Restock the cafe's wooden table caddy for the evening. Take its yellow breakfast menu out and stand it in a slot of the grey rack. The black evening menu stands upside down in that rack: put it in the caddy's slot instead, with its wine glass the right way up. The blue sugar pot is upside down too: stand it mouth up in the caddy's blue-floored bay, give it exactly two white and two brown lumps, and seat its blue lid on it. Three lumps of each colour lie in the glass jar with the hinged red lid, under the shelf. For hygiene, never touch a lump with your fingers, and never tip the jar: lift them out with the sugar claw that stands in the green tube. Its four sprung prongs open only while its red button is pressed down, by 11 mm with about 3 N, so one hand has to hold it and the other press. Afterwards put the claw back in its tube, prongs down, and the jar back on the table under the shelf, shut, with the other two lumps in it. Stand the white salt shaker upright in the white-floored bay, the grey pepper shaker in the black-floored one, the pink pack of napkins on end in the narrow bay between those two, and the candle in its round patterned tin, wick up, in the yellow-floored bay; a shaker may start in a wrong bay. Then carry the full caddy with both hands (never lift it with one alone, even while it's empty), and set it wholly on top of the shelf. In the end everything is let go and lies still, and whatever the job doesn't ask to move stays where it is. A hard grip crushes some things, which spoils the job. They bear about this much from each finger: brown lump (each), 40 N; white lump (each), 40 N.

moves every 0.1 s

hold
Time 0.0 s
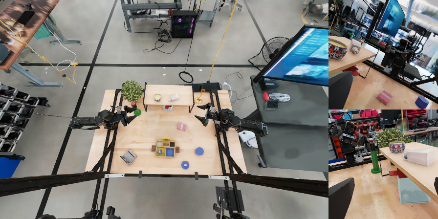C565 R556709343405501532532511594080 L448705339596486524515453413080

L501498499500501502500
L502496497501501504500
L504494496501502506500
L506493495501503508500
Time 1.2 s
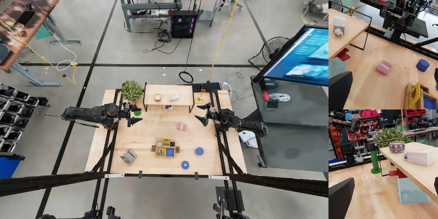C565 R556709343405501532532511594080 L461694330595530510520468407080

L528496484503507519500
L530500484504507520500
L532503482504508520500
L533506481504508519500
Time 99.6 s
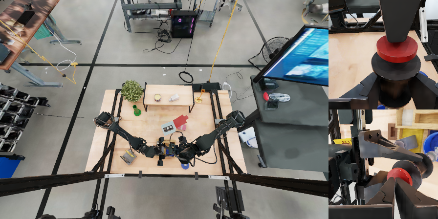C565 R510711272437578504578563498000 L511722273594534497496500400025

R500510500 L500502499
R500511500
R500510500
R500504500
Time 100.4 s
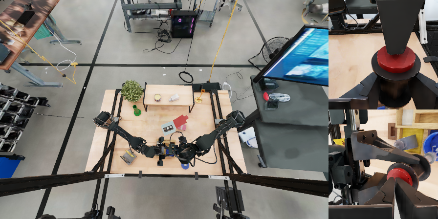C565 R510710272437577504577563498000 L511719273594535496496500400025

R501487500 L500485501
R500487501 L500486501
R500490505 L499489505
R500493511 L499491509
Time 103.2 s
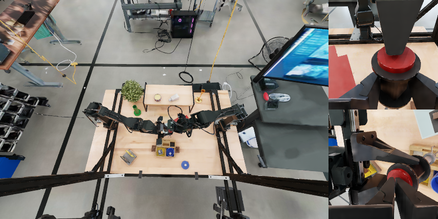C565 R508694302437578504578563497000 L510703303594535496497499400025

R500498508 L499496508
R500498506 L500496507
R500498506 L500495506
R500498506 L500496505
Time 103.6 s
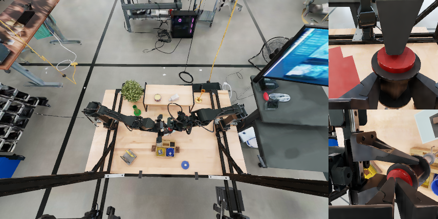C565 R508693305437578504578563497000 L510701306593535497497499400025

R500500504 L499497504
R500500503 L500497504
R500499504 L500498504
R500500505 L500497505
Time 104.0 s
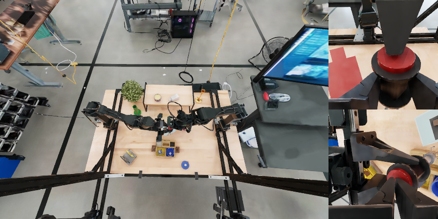C565 R508693306437578504578563497000 L510701307593535496497499400025

R500499504 L499497505
R500499504 L499497504
R500500504 L500497503
R500500504 L500498504
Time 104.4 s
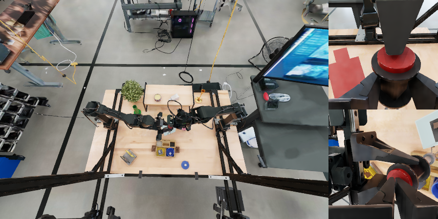C565 R508692308437578504578563496000 L509700309593535496497499400025

R500500505 L500496505
R500499505 L499496505
R500499504 L499497505
R500499505 L500497504
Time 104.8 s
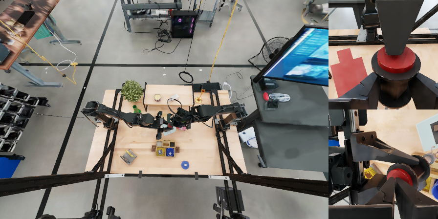C565 R508692310437578504577563496000 L509700310593535496497499400025

R500500503 L500498503
L500498501
L500498500
L500498500
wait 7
R500500505 L499499506501500500490
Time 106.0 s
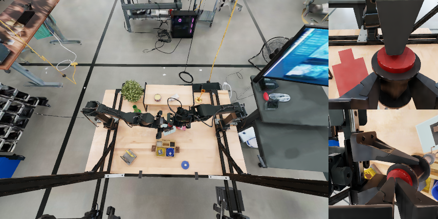C565 R508691311437578504578563497000 L509699311593535496497499400025

R499500511 L499500511
R499500515 L499500514
R499501514 L498501514
R499501514501500500500 L498500513
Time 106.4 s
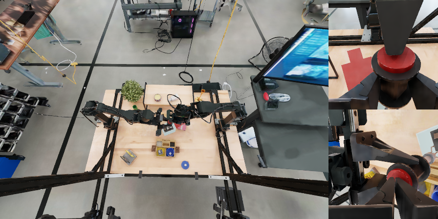C565 R507691316437578504577563497000 L509699317593536497497499400025

R499501515 L499501514
R499501514 L499500514
R498501514 L498501514501500499490
R499505511 L499505511
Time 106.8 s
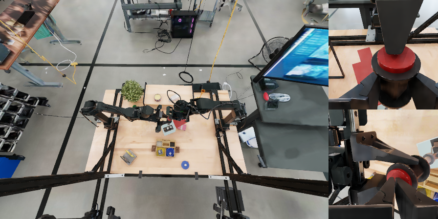C565 R507691322437577504577563497000 L508700322594535497497500400025

R499510508 L500509508
R499514504500500498500 L500512504
R500515502500500497500 L500514501
R499516500500500496500 L501514499
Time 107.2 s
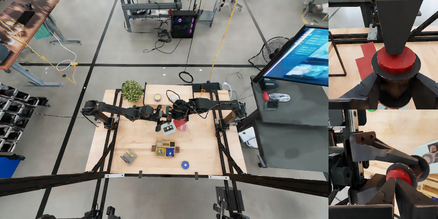C565 R507696323439579505579562497000 L508704324594534497497500400025

R499517500500500496500 L501516499
R500516500500500496500 L501516500
R500515500500500496500 L500515500
R500516500500500496500 L500515500
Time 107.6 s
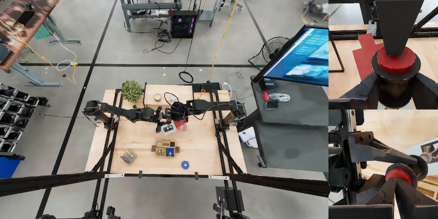C565 R507702323443582504582557497000 L508710324594534497496500400025

R499516499500500496500 L500515500
R500517500500500495500 L501516500
R500516500500500495500 L501516500
R499514501500500496500 L500515501
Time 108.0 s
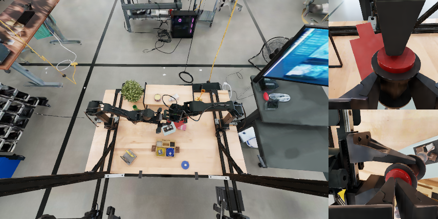C565 R507708323448585504585552497000 L508716324594535497496500400025

R498516502499500496500 L500515502
R498515502499500497500 L500514502
R499513501500500497500 L500512501
R499512500 L500512500
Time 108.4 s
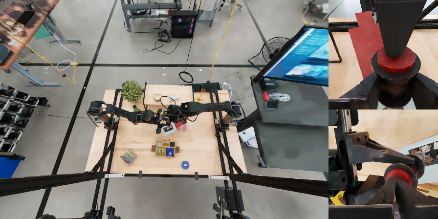C565 R506713324451587504587549497000 L508721324594535497497500400025

R500511500 L500512500
R500511500 L500511500
R500511500 L500510500
R500501500 L500507500
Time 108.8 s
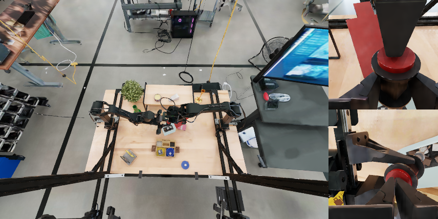C565 R506717324452587504587548497000 L508725324594535497496500400025

R500492500 L500503500
R500487500
R500486500
R499491500 L500502500
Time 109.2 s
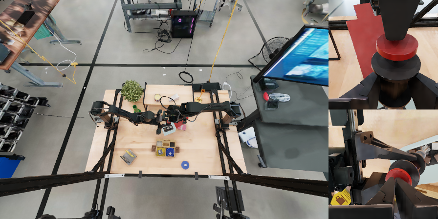C565 R507713324452588504588548497000 L508724324594534497496500400025

R499496501
R500493500 L500495499
R500488499 L499491499
R500484499 L500486499
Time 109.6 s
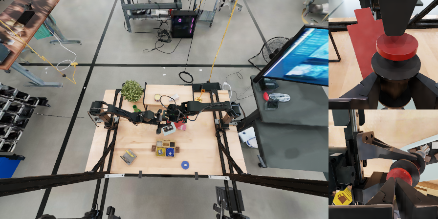C565 R507710324452588504588548497000 L508722324594534496496500400025

R500484498500500502500 L500486499
R500484499500500504500 L500486499
R500484500500500505500 L500486499
R501483500500500505500 L500486499
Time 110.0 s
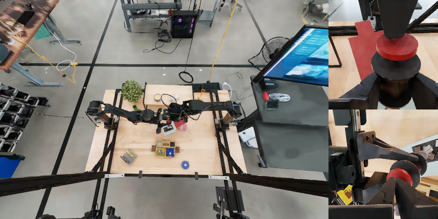C565 R507704323449586504586551497000 L508716324594534496496500400025

R500482500500500505500 L499487500
R500483499500501504500 L499486501
R500484500500501504500 L499487500
R500484500500500505500 L500486499
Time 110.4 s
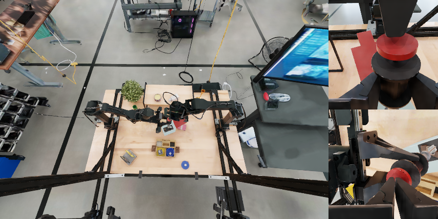C565 R507699323445583504583555497000 L508710324594534496496500400025

R500483501501500505500 L500486500
R500482501500500505500 L499486500
R500483500500500504500 L499487501
R500483499500500504500 L499487500
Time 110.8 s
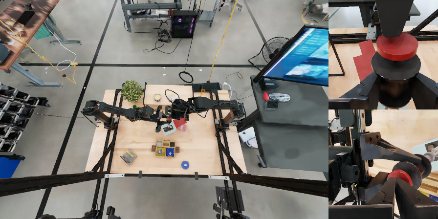C565 R507693323440580504580560497000 L508704323594534496496500400025

R500483500500500504500 L500486501
R500483500500500503500 L500486500
R500484500 L499486500
R500490500 L499492500
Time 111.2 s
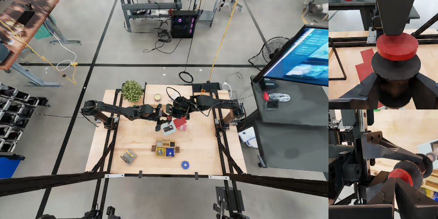C565 R507687323438579504579562497000 L508699323594534496496500400025

R500495500 L500498500
hold
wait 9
R501501495 L501500495
R501500489 L501500489
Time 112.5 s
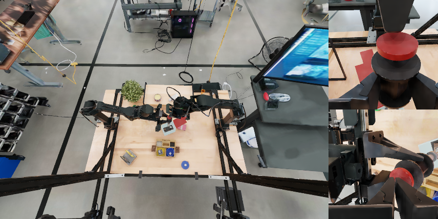C565 R507686322438578504578562498000 L508699322594534496496500400025

R501500485 L502499486
R502500486 L502499486
R502500487 L502500487
R502501486 L502499486
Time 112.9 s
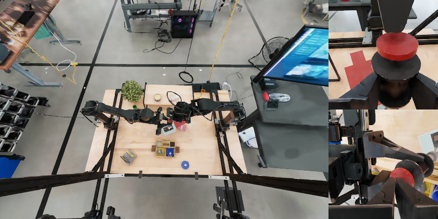C565 R508686316438578504578562498000 L509699317594534496496500400025

R501501486 L502500486
R502500486 L501500486
R502500486 L501499486
R502501487 L502499485
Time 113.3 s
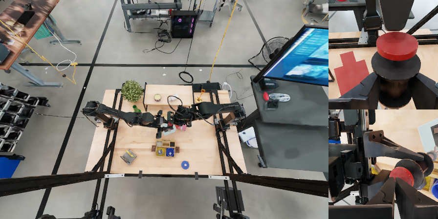C565 R508686311438578504578562498000 L510699312594534496496501400025

R502501486 L502499486
R502502486 L502500486499500500490
R501503486 L502503486
R501504487 L502503486
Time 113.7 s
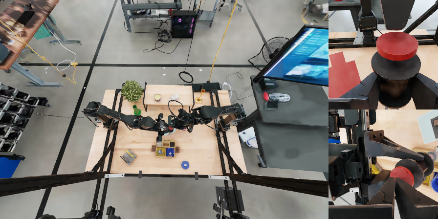C565 R509687305438578504578563498000 L510700305594534496496500400025

R501506487 L502505487
R502507487 L502504487
R502507487 L502505487
R502507487 L502504487
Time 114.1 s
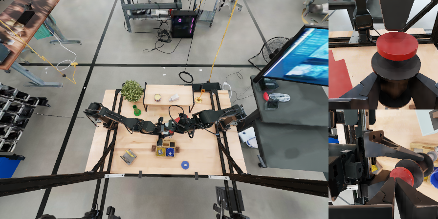C565 R510689299438578505578562498000 L511702300594534496496500400025

R501506488 L502504487
R501505487 L502504488
R501507487 L502505487
R502506487 L502505487
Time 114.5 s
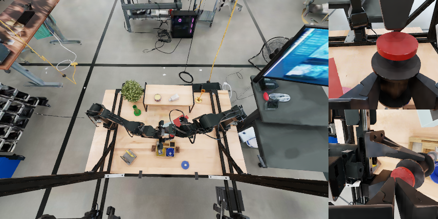C565 R511691294438578505578563498000 L512704295594534496496501400025

R502505486 L502504487
R502507486 L502503487
R501507487 L502505486499500500490
R501506487 L502504487
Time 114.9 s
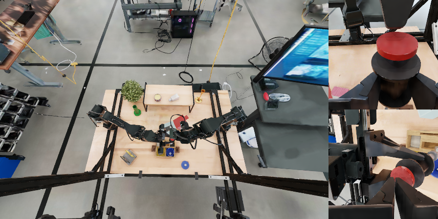C565 R511693289438578505578563498000 L513706290594534496496500400025

R502506487499500500500 L502505488
R501506488 L502504487
R501505492 L501503492
R501503493 L501503493
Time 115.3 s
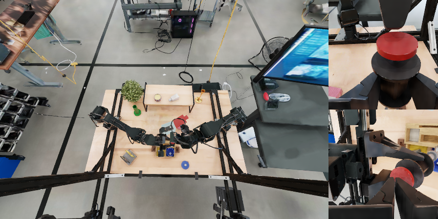C565 R512695285437578504578563498000 L513707285594534496496500400025

R501504493 L502502492
R501504491 L502503492
R501504492 L501503492
R501503493 L501502493
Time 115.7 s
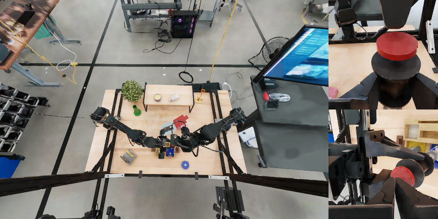C565 R512696282437578504578563498000 L514709282594534496496500400025

R501504494 L501503493
R500503494 L501502495
R500502497 L501500497
R500502496 L501500497
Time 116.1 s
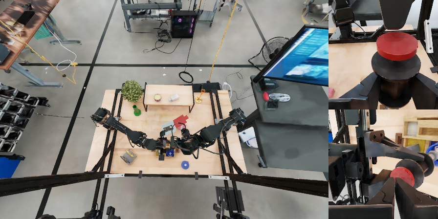C565 R513697280437578504578563498000 L514710280594534496496501400025

R500501496 L500501496
R500502495 L500501496
R500502495 L501501495
R500502496 L501501495
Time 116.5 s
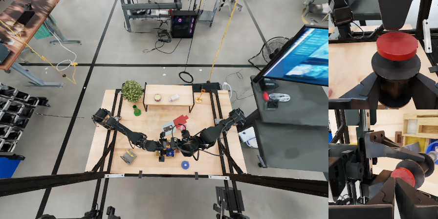C565 R513697278437578504578563498000 L514710278594534496496501400025

R500502496 L501501496
R501502496 L500501496
R501502496 L500502496
R500503495 L501501496
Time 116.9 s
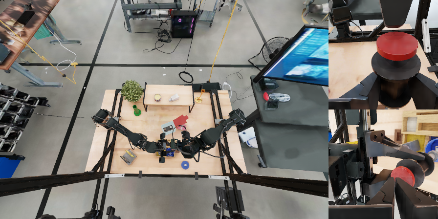C565 R513698276437578504578563498000 L514711277594534496496501400025

R500503495 L501501495
R500502495 L501502495
R500501498 L501500498
hold
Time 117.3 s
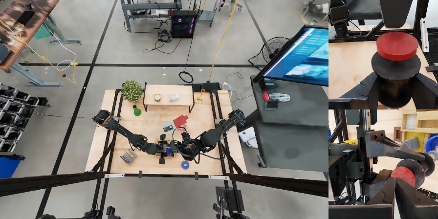C565 R513699275437578504578563498000 L515712275594534496496501400025

hold
hold
hold
R500505500 L500504499499500500490
R500509499 L500508500
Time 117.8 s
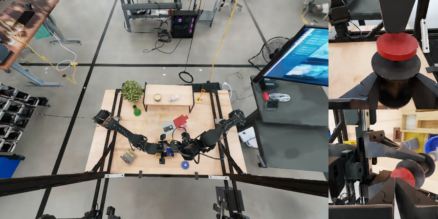C565 R513700275437578504578563498000 L515712276594534496496500400025

R500511499 L500511500
R500511500 L500512499
R501512500 L500511499
R501514500 L500509500
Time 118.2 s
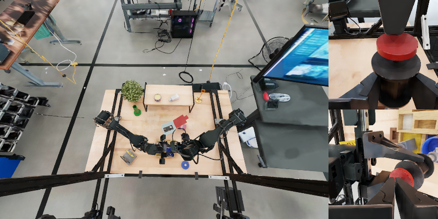C565 R513705275437578504578563498000 L515716275594534496496500400025

R500510500 L500506500
R500510500 L500507501
R500512500 L500509501
R500515500 L500506500
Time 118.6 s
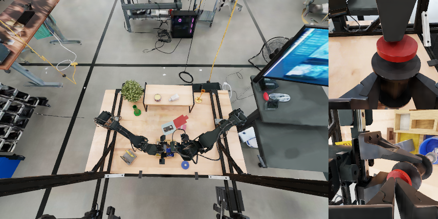C565 R513709275437578504578563498000 L514719275594534496496500400025

R500516499 L500502501
R500509500
R500504500
R501496499 L500494500
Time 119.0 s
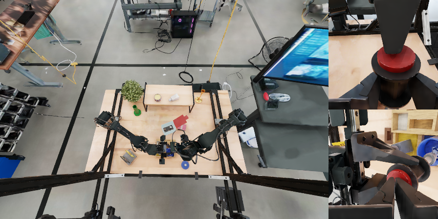C565 R513711275437578504578563497000 L514720275594535496496500400025

R501490500 L500488501
R500487501 L500485500
R500487501 L499485500
R500490505 L499488505
